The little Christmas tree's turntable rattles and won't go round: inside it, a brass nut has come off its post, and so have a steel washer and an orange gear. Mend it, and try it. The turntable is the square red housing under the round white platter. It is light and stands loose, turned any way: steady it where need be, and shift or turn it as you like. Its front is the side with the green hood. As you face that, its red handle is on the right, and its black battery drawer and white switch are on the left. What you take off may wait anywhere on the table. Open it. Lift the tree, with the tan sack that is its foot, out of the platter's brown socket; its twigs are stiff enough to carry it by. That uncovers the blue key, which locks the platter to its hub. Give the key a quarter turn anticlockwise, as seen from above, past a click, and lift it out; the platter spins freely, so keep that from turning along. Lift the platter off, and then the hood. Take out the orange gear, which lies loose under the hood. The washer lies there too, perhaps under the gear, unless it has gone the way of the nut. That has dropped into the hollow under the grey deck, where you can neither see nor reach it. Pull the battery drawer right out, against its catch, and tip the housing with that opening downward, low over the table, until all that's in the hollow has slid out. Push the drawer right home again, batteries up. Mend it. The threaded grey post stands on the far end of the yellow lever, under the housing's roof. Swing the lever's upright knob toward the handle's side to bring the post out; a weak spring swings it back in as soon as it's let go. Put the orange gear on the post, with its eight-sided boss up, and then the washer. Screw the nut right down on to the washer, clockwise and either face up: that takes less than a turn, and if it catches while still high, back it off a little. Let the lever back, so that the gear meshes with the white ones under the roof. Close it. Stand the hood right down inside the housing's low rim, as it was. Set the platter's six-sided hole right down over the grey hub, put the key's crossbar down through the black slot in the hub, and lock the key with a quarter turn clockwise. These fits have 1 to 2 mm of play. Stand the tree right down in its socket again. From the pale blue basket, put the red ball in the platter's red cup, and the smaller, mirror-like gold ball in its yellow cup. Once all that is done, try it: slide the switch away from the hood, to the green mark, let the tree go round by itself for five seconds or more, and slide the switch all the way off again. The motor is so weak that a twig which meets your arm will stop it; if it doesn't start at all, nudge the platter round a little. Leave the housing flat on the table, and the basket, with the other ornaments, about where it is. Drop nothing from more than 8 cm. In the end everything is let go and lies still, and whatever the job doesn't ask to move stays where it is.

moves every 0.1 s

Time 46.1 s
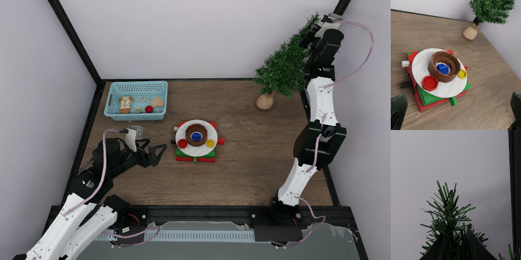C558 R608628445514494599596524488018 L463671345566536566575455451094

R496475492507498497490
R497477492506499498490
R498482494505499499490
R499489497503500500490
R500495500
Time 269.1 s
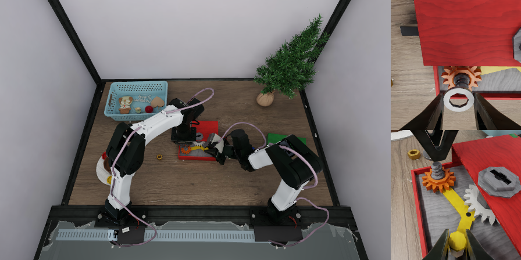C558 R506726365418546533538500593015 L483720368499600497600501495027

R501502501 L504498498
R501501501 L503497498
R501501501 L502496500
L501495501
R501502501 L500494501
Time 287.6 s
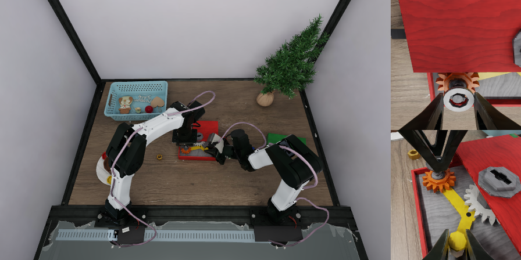C558 R506726365418546533538500593015 L485722368500600500600500494027

R501501501
R501501501
R501501501
R501501501 L499500498
R501501501 L499500498
R501502501
R501501501
R501501501
R501501501
R501501501
R501501501
R501501501
R501501501
R501501501
R501501501 L499500499
R501501501 L499500499499500501500
R501501501 L499500499
R501501501 L499500498
R501501501
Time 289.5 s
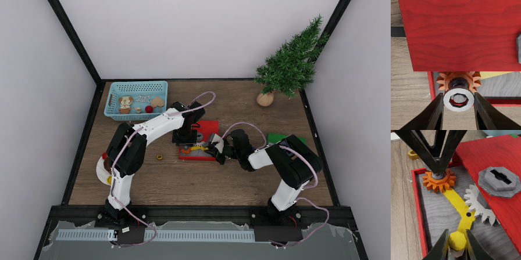C558 R506726365418546533538500593015 L484723367499600499600501494027

R501501501
R501501501
R501502501
R501501501
R501501501
R501501501
R501501501
R501501501
R501501501
R501501501
R501501501
R501501501
R501501501 L500500500
R501501501 L500501500
R501501501
R501501501 L500502500499500501500
R501501501 L500503500
R501501501 L500504500
R501501501 L500504500
R501501501 L500505500
R501501501 L500506500
R501501501 L499507500
R501501501 L500507500
R501501501 L500507500
R501501501 L499507500
R501501501 L500507500
R501501501 L500507500
R501502501 L499507500
R501501501 L500506500
R501501501
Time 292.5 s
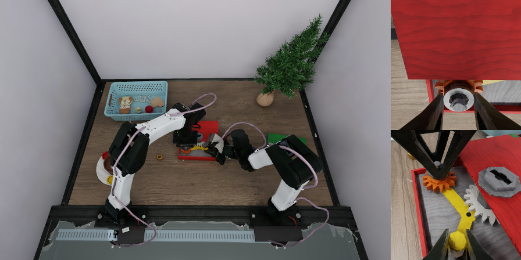C558 R506726365418546533538500593015 L484725367497600498600503494027

R501501501 L499498500
R501501501 L499497500
R501501501 L499497500
R501501501 L499497500
R501501501 L499497500
R501501501 L499497500
R501501501 L499497500
R501501501 L499497500
R501501501 L499497500
R501501501 L500498499499500500500
R501502501 L500499499
R501501501 L500500499
R501501501 L500501499
R501501501 L500502499
R501501501 L500503499
R501501501 L500503499
R501501501 L500503498
R501501501 L500503499
R501501501 L500503498
R501501501 L500503499
R501501501 L500503498
R501501501 L500503499
R501502501 L500503499
R501501501 L500502499
R501501501 L500502498
R501501501 L500502499
R501501501 L500502499
R501501501 L500502499
R501501501
R501502501
R501501501
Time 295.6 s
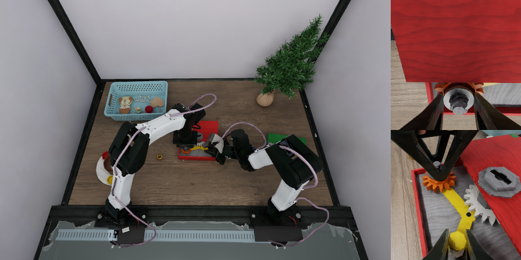C558 R506726365418546533538500593015 L484726367498600498600502494027

R501501501 L500500499498500501514
R501501501 L500500499498500501513
R501501501 L500500500499500501510
R501501501 L501498507503501501500
R501501501 L503495510505501500500
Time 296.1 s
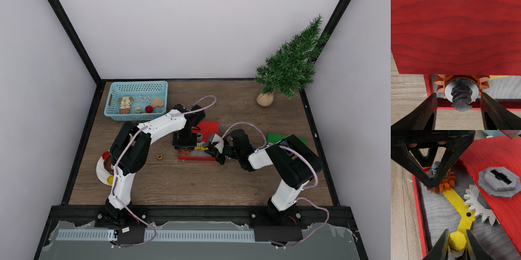C558 R506726365418546533538500593015 L484727364497600492600503495039

R501501501 L503495510505501500500
R501501501 L503495510505500500500
R501501501 L501497508504500500500
R501501501 L499499506503500500500
R501501501 L499500504
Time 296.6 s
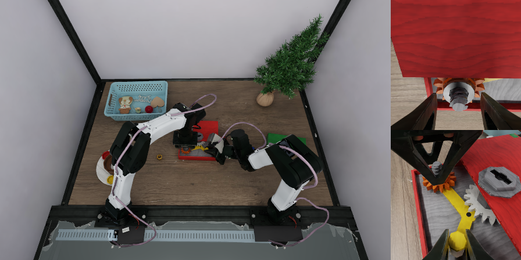C558 R506726365418546533538500593015 L484726366497600494600503495039

R501501501 L500500502
R501501501
R501501501
R501501501
R501501501
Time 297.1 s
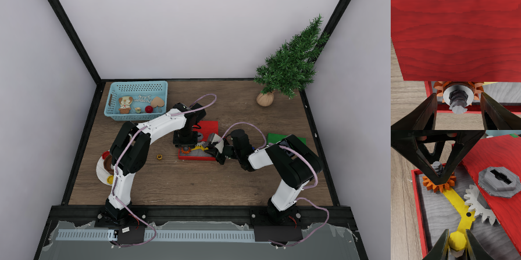C558 R506726365418546533538500593015 L484726367497600496600503495039

R501501501
R501501501
R501501501
R501501501
R501501501 L499487499
R501501501 L499475499
R501501501 L499469499
R501501501 L499465499501499500500
R501501501 L493470496501494500500
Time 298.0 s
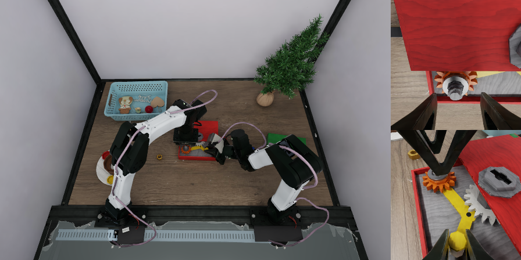C558 R506726365418546533538500593015 L485721367497600496600503494039

R501501501 L487474494500490500500
R501501501 L482479494501484500500
R501501501 L477485495501479500500
R501501501 L471493494501474500500
R501501501 L468499493500471500500
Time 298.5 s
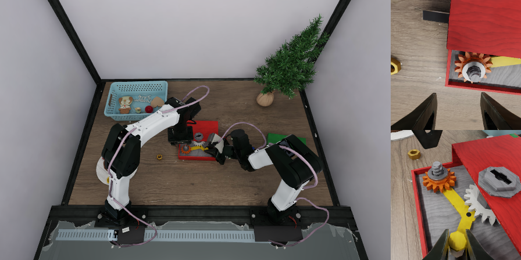C558 R506726365418546533538500593015 L478717365497600496599503511039

R501501501 L469502494501469500500
R501501501 L472502497502468499500
R501501501 L474504498503467499500
R501501501 L474505498503467498500
R501501501 L474509498503467498500
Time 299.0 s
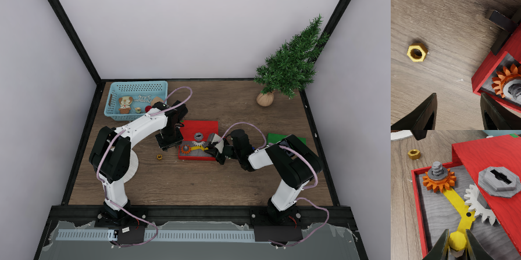C558 R506726365418546533538500593015 L467720363498600495590504544039

R501501501 L473512498503467498500
R501501501 L476516499504469498500
R501501501 L479517499503472498500
R501501501 L484516500503476498500
R501501501 L491509503503483498500
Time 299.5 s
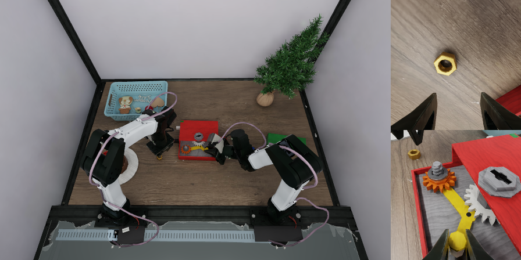C558 R506726365418546533538500593015 L458727362498600496572504569039

R501501501 L493507503503485498500
R501501501 L494506502503487498500
R501501501 L492508500502488499500
R501501501 L492507499501489499500
R501501501 L493506499502490499500
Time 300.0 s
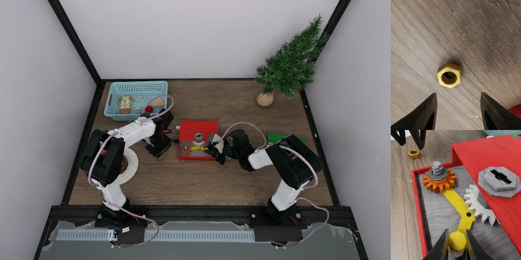C558 R506726365418546533538500593015 L456730362499600498564502576039

R501501501 L493506499502490499500
R501501501 L492506498501490499500
R501501501 L493504500501491499500
R501501501 L495502501501493499500
R501501501 L496500500501494499500
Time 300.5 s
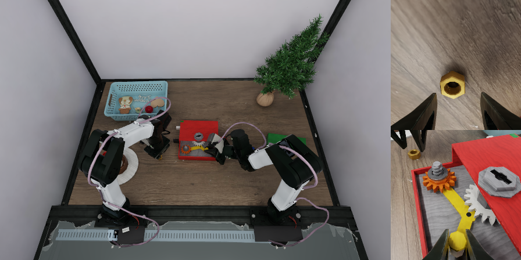C558 R506726365418546533538500593015 L454732362500600499559501580039

R501501501 L497500498500496500500
R501501501 L497500497500496500500
R501501501 L497499497500496500500
R501501501 L497499497500496500500
R501501501 L497499497500497500500
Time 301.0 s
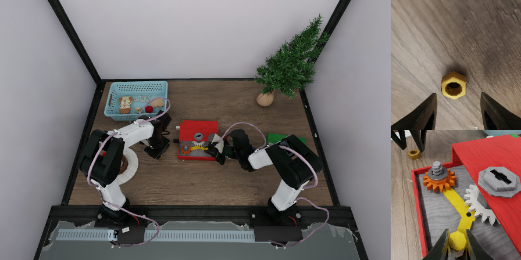C558 R506726365418546533538500593015 L454732362500600499558501582039

R501501501 L498499499
R501501501
R501501501
R501501501
R501501501
R501501501
R501501501 L498501500
R501501501 L497501500
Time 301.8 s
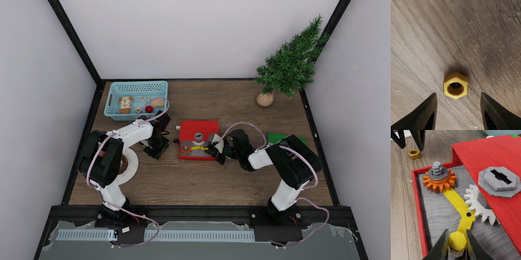C558 R506726365418546533538500593015 L453732362500600499556501583039

R501501501 L496501500
R501501501 L497501501
R501501501 L498501501
R501501501 L499502501
R501501501 L500504501
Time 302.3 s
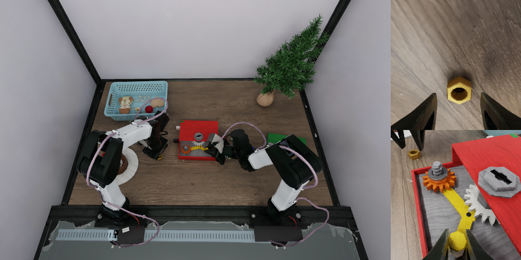C558 R506726365418546533538500593015 L452733362500600499555501584039

R501501501 L500505501
R501501501 L501506501
R501501501 L501507501
R501501501 L501507501
R501501501 L501508501
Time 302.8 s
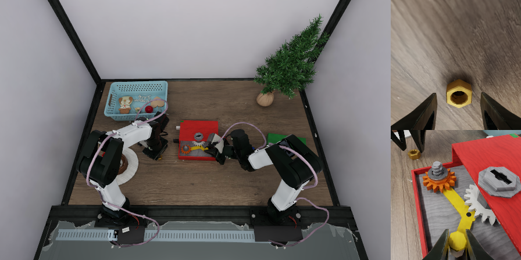C558 R506726365418546533538500593015 L452734362500600500555500584039

R501501501 L501507501
R501501501 L500506500
R501501501 L500505500
R501501501 L500505500
R501501501 L500506499
R501501501 L500505499
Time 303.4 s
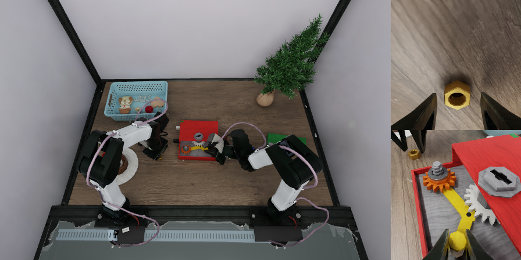C558 R506726365418546533538500593015 L452734362501600501555499583039

R501501501 L500505499
R501501501 L500505499
R501501501 L500505499
R501501501 L500503499
R501501501
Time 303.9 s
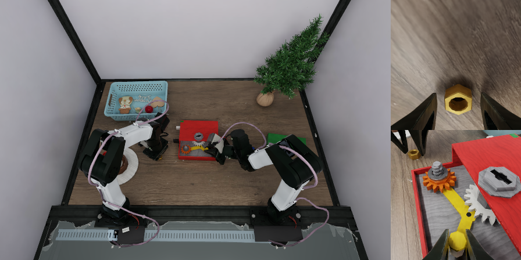C558 R506726365418546533538500593015 L452736362500600499556501583039

R501501501
R501501501
R501501501 L500499500500499500495
R501501501 L500499500500499500495
R501501501 L500499500500499500494
R501501501 L500499500500499500494
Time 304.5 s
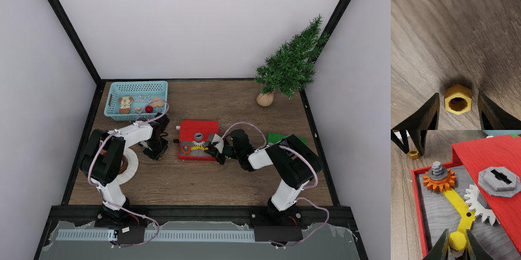C558 R506726365418546533538500593015 L452736362500600499556501583033

R501501501 L500499500500499500494
R501501501 L500499500500499500494
R501501501 L500500500500499500494
R501501501 L500500500500500500494
R501501501 L500499500500500500494
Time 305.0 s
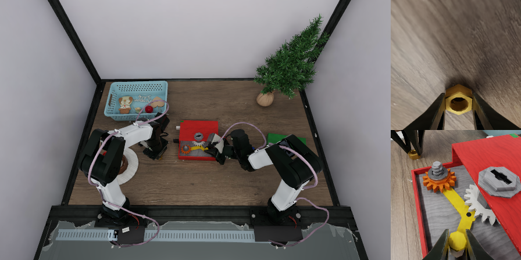C558 R506726365418546533538500593015 L452736362500600499556501583024

R501501501 L500500500500500500494
R501501501 L500500500500500500495
R501501501 L500500500500500500495
R501501501 L500500500500500500507
R501501501 L500500500
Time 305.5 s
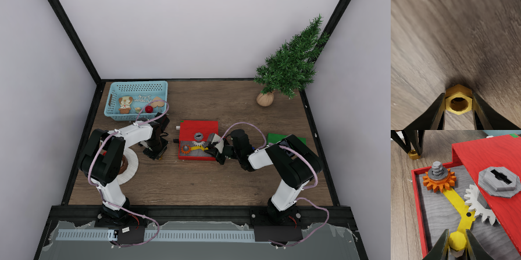C558 R506726365418546533538500593015 L452736362500600499556501583024

R501501501
R501501501
R501501501
R501501501
R501501501
R501501501
R501501501
R501501501
R501501501
R501501501
R501501501
R501501501 L500486500
R501501501 L500472500
R501501501 L501454501
R501501501 L502438503
R501501501 L503437504503499499500
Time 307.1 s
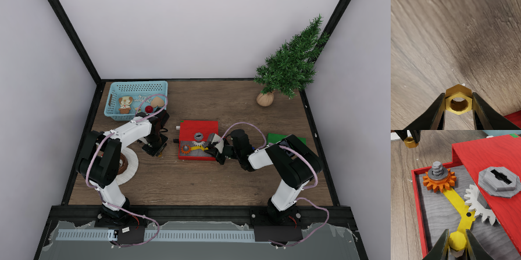C558 R506726365418546533538500593015 L453726363500600499556500583024

R501501501 L501446499
R501501501 L504460495499498500500
R501501501 L509469495498496501500
R501501501 L518476498499495500500
R501501501 L526482501500493500500
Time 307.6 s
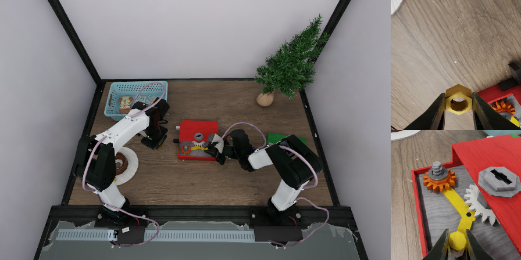C558 R506726365418546533538500593015 L456713364501600500553499585024

R501501501 L535492502499491500500
R501501501 L541499504499488501500
R501501501 L540500505499488500500
R501501501 L542499506500486500500
R501501501 L540498507500486500500
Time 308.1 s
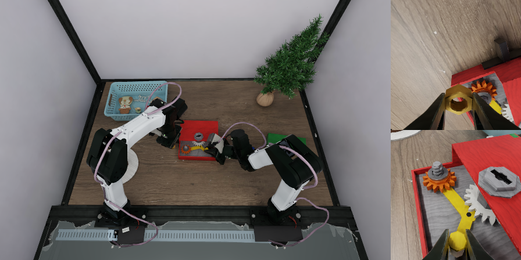C558 R506726365418546533538500593015 L470714365500600499544501590024

R501501501 L538498506500487500500
R501501501 L529498504500489500500
R501501501 L522498502500491500500
R501501501 L518496502500492500500
R501501501 L514496502500494500500
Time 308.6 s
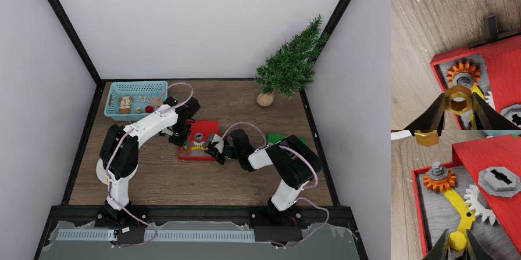C558 R506726365418546533538500593015 L480715367501600499534500594024

R501501501 L512497501500496500500
R501501501 L508499499
R501501501 L507500500
R501502501 L507501500
R501501501 L506503500
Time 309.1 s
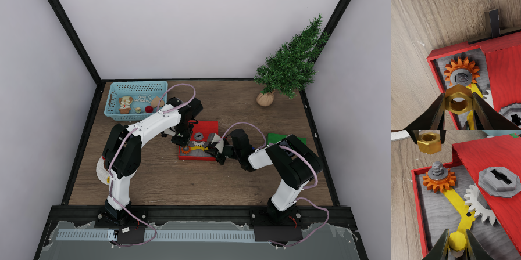C558 R506726365418546533538500593015 L482716367500600499531501595024

R501501501 L506505501
R501501501 L506507501
R501501501 L505509501
R501501501 L504511499
R501501501 L503510498
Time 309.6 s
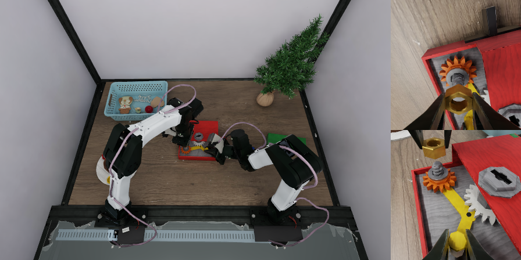C558 R506726365418546533538500593015 L483718368501600500531500595024

R501501501 L502508498
R501501501 L502505498
R501501501 L502504497
R501501501 L502504497
R501501501 L502504497
R501501501 L501504497
R501501501 L500503498
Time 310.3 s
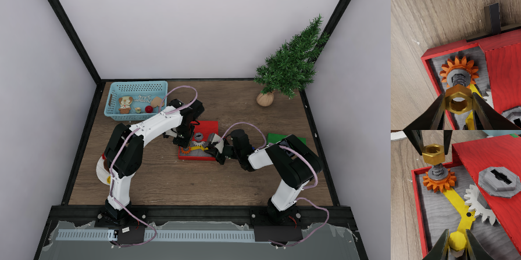C558 R506726365418546533538500593015 L483719367500600499531501595024

R501501501 L500502499
R501501501
R501501501
R501501501
R501501501
R501501501 L500500501
R501501501 L499501501500499501500
R501501501
R501501501 L499501501
R501501501 L499500502
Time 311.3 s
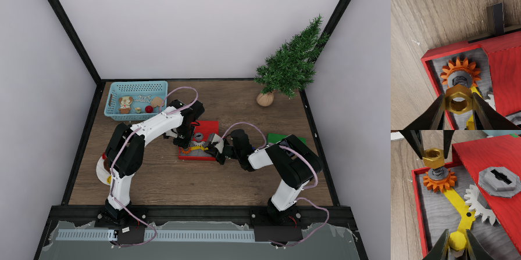C558 R506726365418546533538500593015 L483720367500600499530501595024

R501501501 L499499502
R501501501 L499499502
R501501501 L499499502
R501501501 L499499502
R501501501 L499499502
R501501501
R501501501
R501501501
R501501501
R501501501
R501501501
R501501501
R501501501 L501500500
R501501501 L501501500500500501500
R501501501 L501502500
R501501501 L500503500
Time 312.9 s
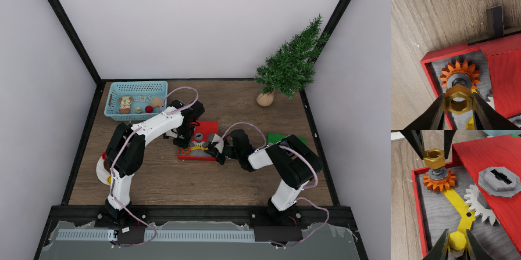C558 R506726365418546533538500593015 L483721367499600499530502595024

R501501501 L500502501
R501501501 L501502501
R501501501 L501502500499500501500
R501501501 L500503500
R501501501 L500504500
R501501501 L501502500
